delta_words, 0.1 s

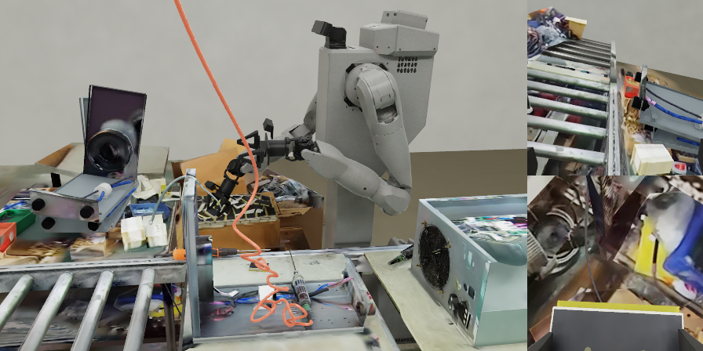R -211 824 1812, -47 79 -39, -67 -4 74, 65. L -75 451 1487, -100 -1 -10, -9 -26 96, 89. Camera 914, 0 34 94, 100 0 0

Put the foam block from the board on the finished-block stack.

R left 65 up 5 away 108 cw 12 close 6 L right 0 tipaway 0
